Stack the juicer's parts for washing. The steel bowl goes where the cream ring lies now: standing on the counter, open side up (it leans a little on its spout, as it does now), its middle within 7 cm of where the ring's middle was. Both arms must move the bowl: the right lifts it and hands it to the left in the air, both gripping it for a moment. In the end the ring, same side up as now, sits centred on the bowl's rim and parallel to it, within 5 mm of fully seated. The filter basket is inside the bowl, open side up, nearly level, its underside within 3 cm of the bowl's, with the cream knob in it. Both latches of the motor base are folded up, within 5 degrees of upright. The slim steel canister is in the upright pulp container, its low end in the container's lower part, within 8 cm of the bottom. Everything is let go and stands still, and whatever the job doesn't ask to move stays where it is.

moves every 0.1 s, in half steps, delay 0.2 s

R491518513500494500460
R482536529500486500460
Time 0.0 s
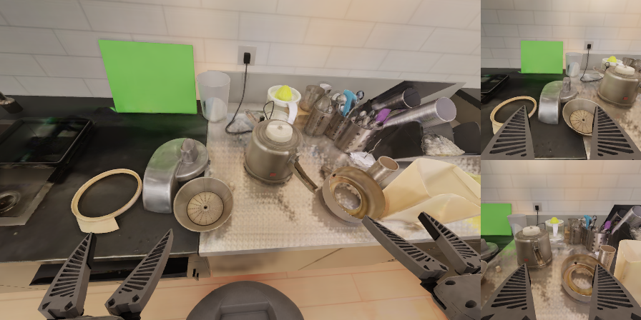C550 R587588281493535593600499508119e579538120 L459588270494537593600498508119e468532109

R473548540500480500460
R471548546500480500460
R475540540500482500460
R475542540500482500460
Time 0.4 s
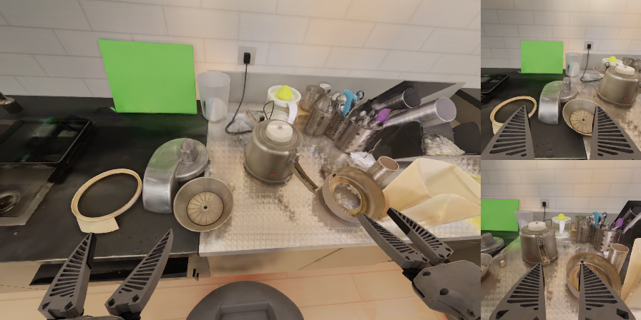C550 R584595287484536592598498518055e584547125 L459588270494537593600498508119e468532109

R473548544500480500473
R475544542500482500492
R477540540502482500500
R477538538502484500500
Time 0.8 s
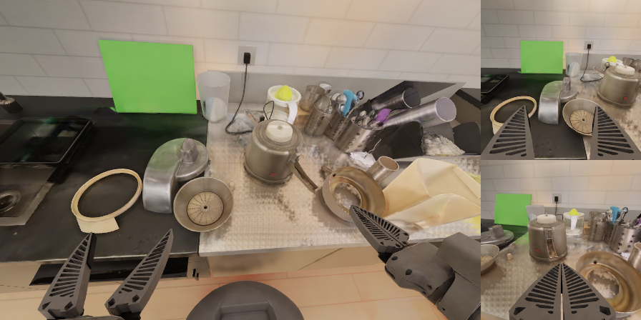C550 R579605294473537589595498530000e591559134 L459588270494537593600498508119e468532109

R481530537502486500500
R482522529502488500500
R484516523500490500500
R485514519500490500500
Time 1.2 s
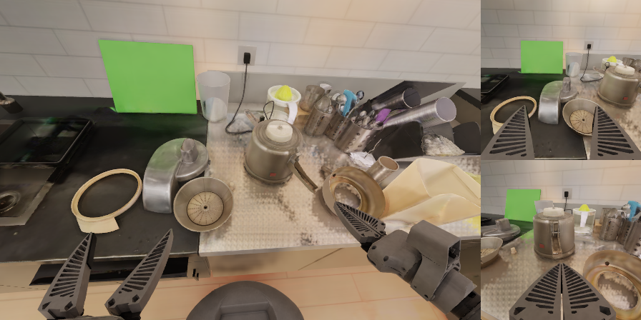C550 R575613300464537586592498540000e596567143 L459588270494537593600498508119e468532109

R487512515500492502500
R489510513
R491504511502496502500
R491504509
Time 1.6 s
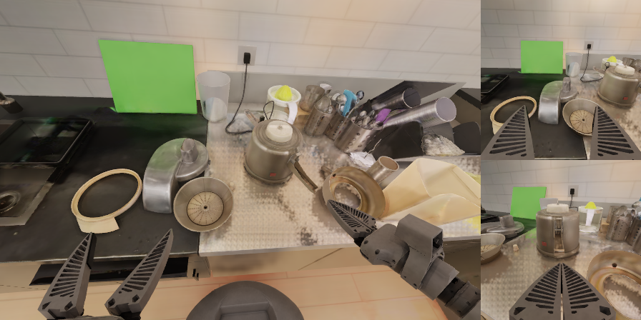C550 R573617304459537583589498545000e599570148 L459588270494537593600498508119e468532109

R493504510502496500500
R491504509
R493504510500496500500
R496502506
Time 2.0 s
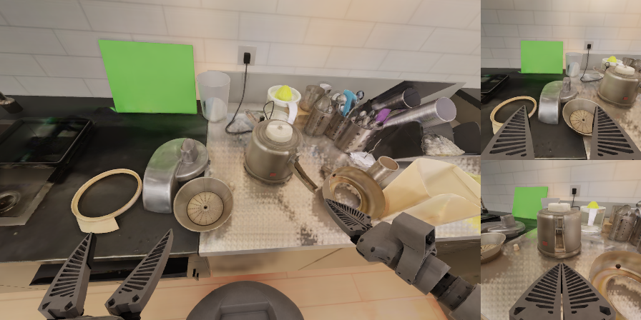C550 R572618305457537583588498547000e600571151 L459588270494537593600498508119e468532109

hold
hold
hold
hold
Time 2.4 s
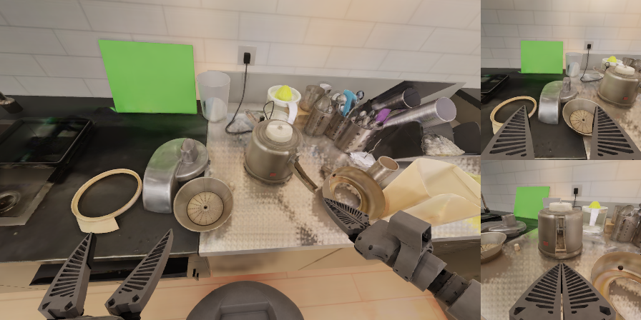C550 R571619306456537582588498548000e600572152 L459588270494537593600498508119e468532109

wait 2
R491510515
R484518531
R479522539
R483522541
R485512537
R488500533
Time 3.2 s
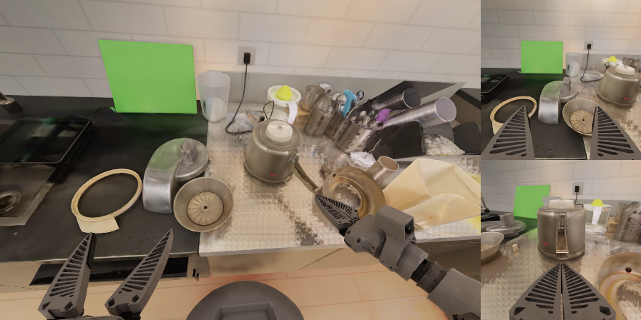C550 R568622311456537582588499548000e599575157 L459588270494537593600498508119e468532109

R493474520
R497452508
R499438508
R495442508
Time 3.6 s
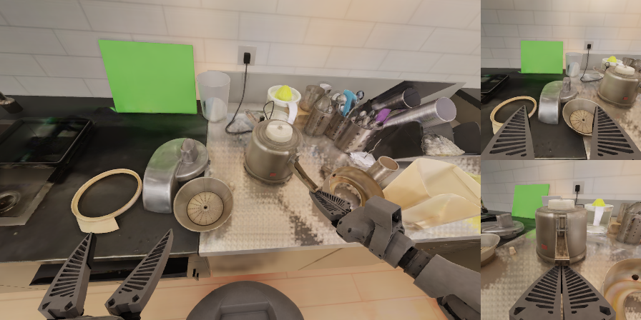C550 R566620316456537582588499548000e599577162 L459588270494537593600498508119e468532109

R493444512
R491440519
R488442525
R486444531
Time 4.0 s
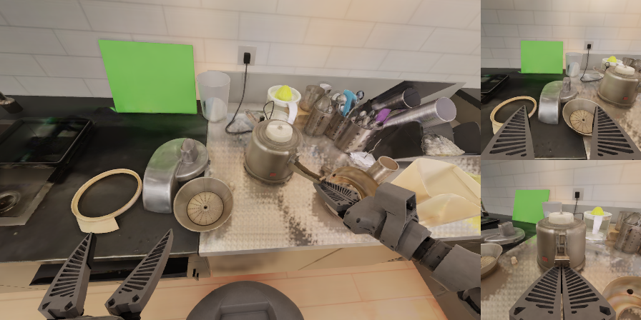C550 R564608318456537582588499548000e600578165 L459588270494537593600498508119e468532109

R483450537
R477452542
R481464535
R486476525
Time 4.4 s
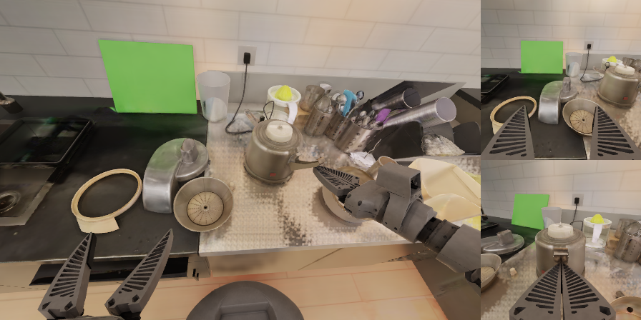C550 R562601323456537582588498548000e600580171 L459588270494537593600498508119e468532109

R491486517
R493490514
R493494512
R493494510
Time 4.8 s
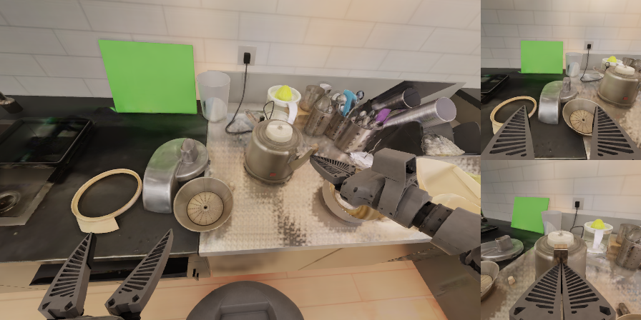C550 R559596328456537582588498548000e599582177 L459588270494537593600498508119e468532109

R493496510
R495494510
R495496508
R498498504
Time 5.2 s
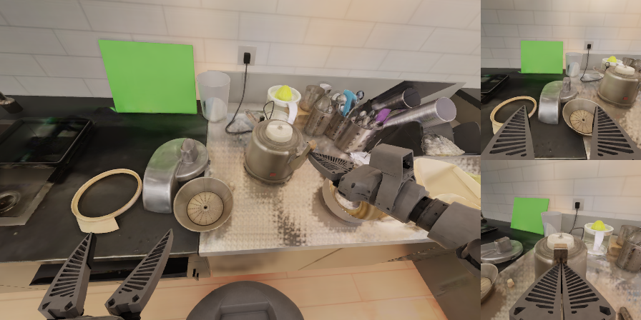C550 R558595330456537582588498548000e599582180 L459588270494537593600498508119e468532109

hold
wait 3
R498500502
R498500502
R498500504
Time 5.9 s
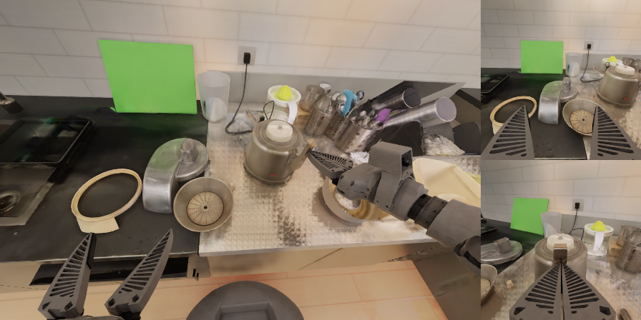C550 R558595331456537582588498548000e599582181 L459588270494537593600498508119e468532109

R498500504
R498498504
hold
hold
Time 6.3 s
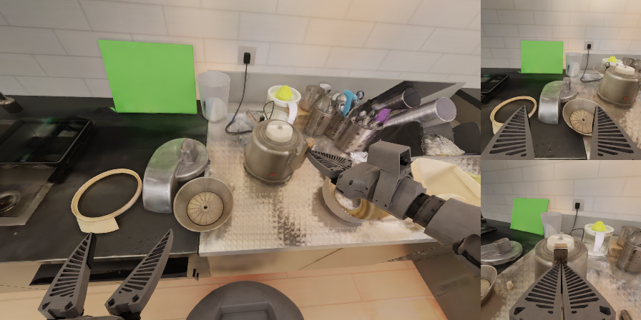C550 R558595331456537582588498548000e598582181 L459588270494537593600498508119e468532109

R498498502
R498498504
R498498504
hold
R500500504
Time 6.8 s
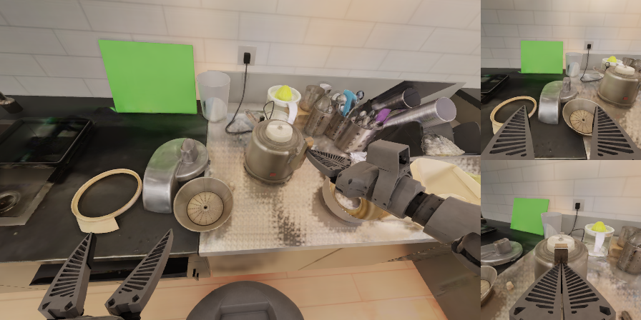C550 R557595332456537582588498548000e598583182 L459588270494537593600498508119e468532109

R500500504
hold
R500500504
R500500500
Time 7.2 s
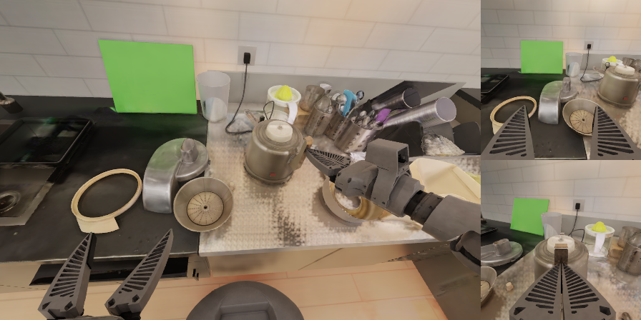C550 R557594332456537582588498548000e598583183 L459588270494537593600498508119e468532109

hold
R500500498
R502498498
R502498496
R502498496
R502502496
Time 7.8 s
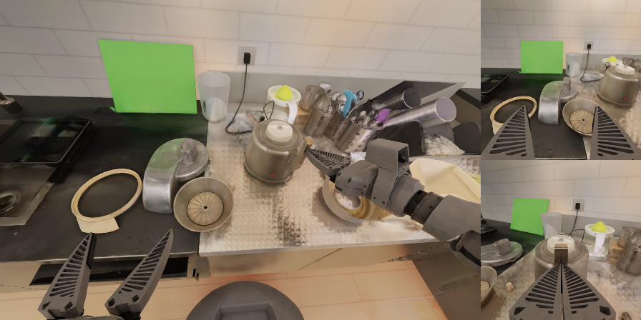C550 R557594332456537582588498548000e598583182 L459588270494537593600498508119e468532109

R502502498
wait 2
R520496477498500500540
R537492455498500498540
R551502464488498493540
R561512486481498491540
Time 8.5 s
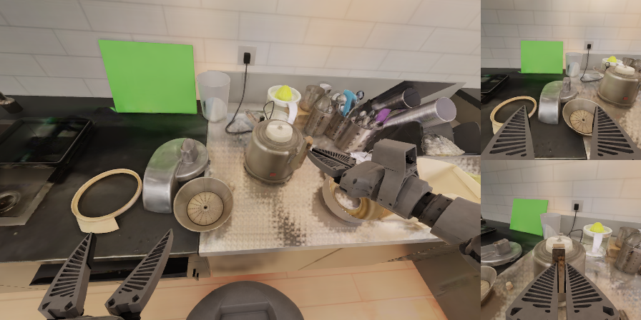C550 R560593330457537582588498547023e600582182 L459588270494537593600498508119e468532109

R568502505479498488540
R567496511481498489532
R571498515479498486516
R571500515479500486506
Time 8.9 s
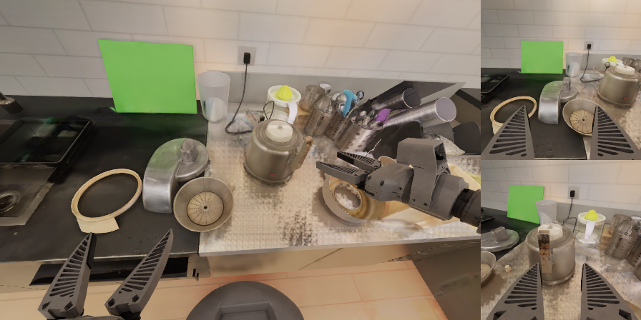C550 R573595326459550576588498548081e608580188 L459588270494537593600498508119e468532109

R573496519481500487500
R573496517479498486500
R575496517479500486500e610410562
R593496521481502483500
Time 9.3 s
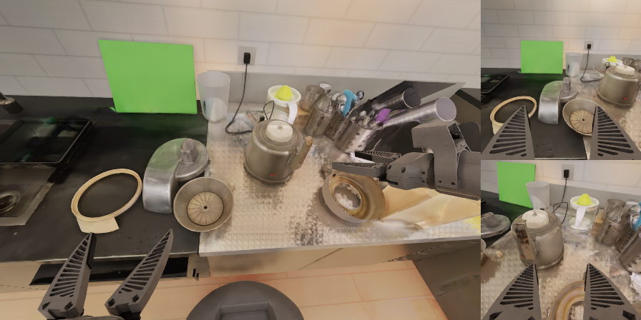C550 R585596328462564567587499550091e621574204 L459588270494537593600498508119e468532109

R593498521481502483500
R585496518481500485500
R585492520481500485500e554400552
R583488520479500486500
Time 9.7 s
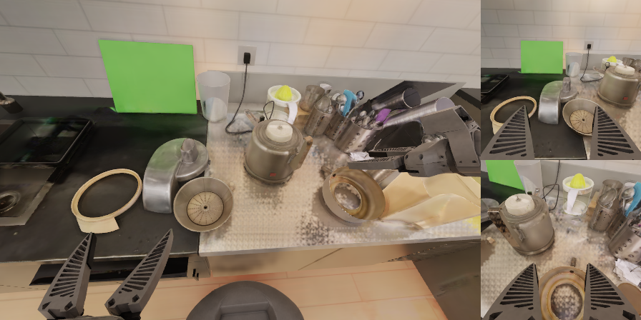C550 R602598330470578554586499550091e639554216 L459588270494537593600498508119e468532109

R586480528483502485500
R586470534487502485500
R580468534489502487500e510426551
R572462537493502489500
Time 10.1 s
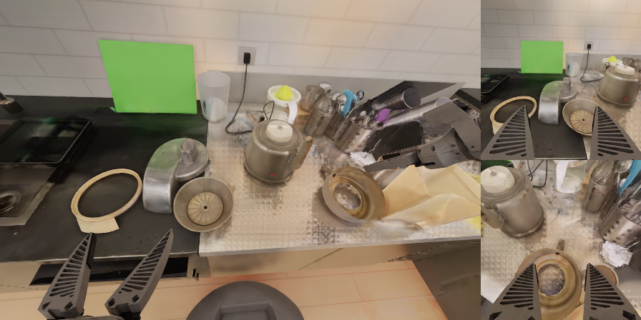C550 R614602330476589540586500552091e645540225 L459588270494537593600498508119e468532109

R557458538497502492500
R538466531496500496500
R528474524496500498500
R522478522498500498500
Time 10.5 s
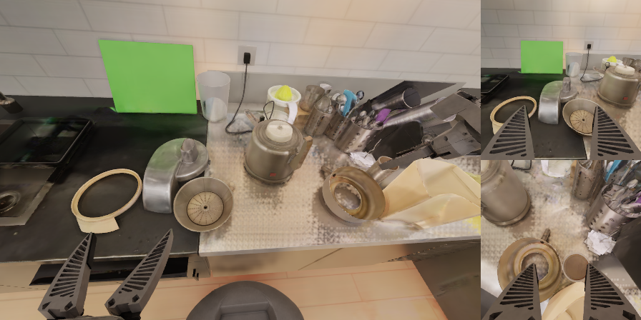C550 R627601332483594531586499551091e646530233 L459588270494537593600498508119e468532109

R517482517498500498500
R513488513
R511488513500500498500
R511494509
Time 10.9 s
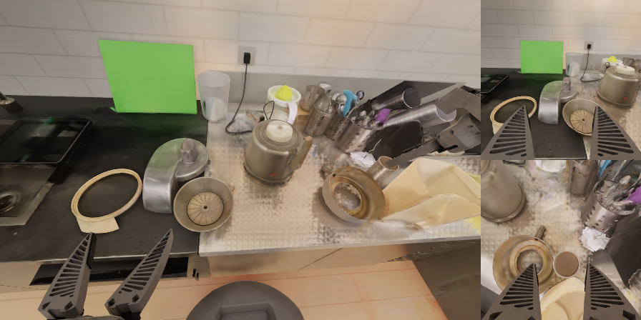C550 R632599334485595527586499551091e644528237 L459588270494537593600498508119e468532109

R507492509498500498500
R510496507
R507492509498498498500
R508494507
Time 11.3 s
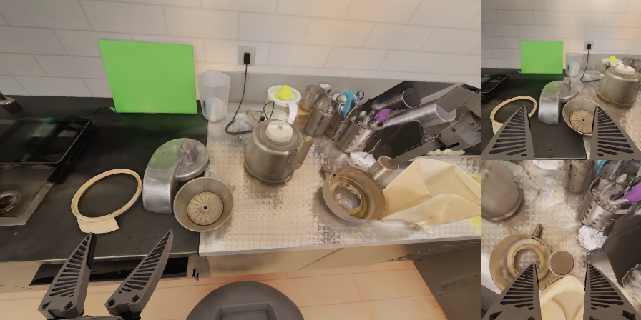C550 R634599335486596526586499551091e644527239 L459588270494537593600498508119e468532109

R499490510
R500494506
R500496504
R502496504
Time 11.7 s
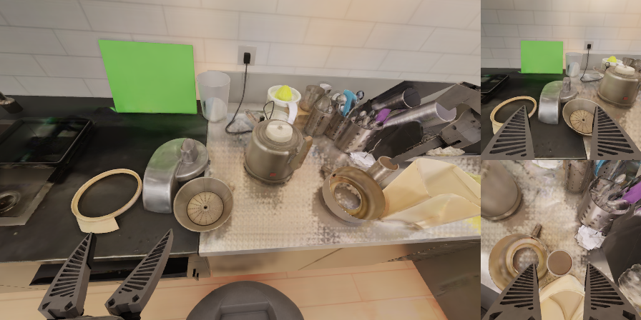C550 R635599335487596525586499551091e643526240 L459588270494537593600498508119e468532109

R502498502
hold
hold
hold
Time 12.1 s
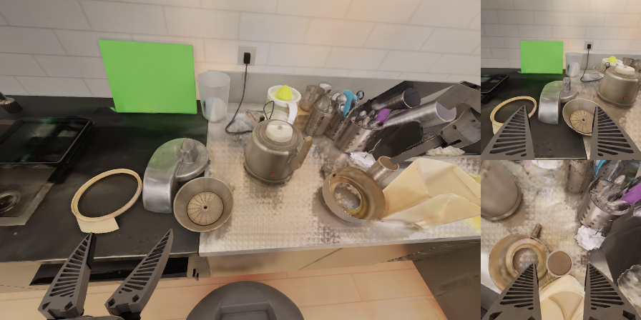C550 R635598336487596525586498552091e643527240 L459588270494537593600498508119e468532109

R496526504
R492548505
R488546497
R490540497
R492538501
R492540499
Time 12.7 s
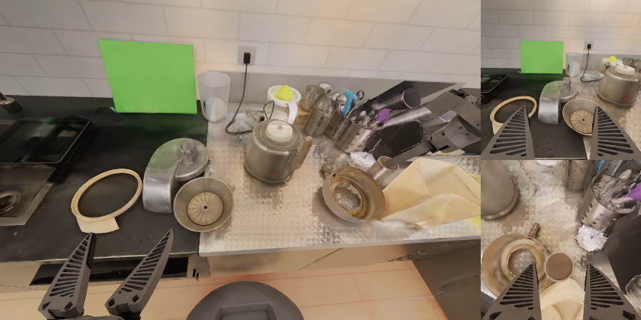C550 R634605337487596526586497552091e642529240 L459588270494537593600498508119e468532109

R492526497
R494520500
R494520502
R494522500
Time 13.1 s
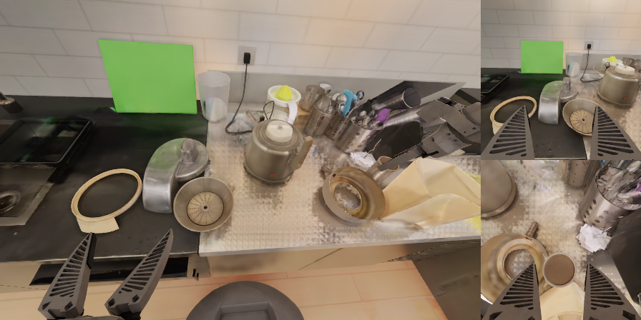C550 R634610338487596525586498552091e641532240 L459588270494537593600498508119e468532109

R494518498
R496516498
R496514500
R494514500
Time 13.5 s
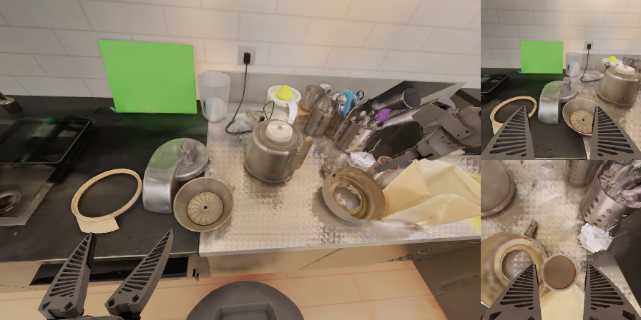C550 R633613338487596525586498552091e640533240 L459588270494537593600498508119e468532109

R494514500
R496512498e504494498
R496508498e504492498
R504494506
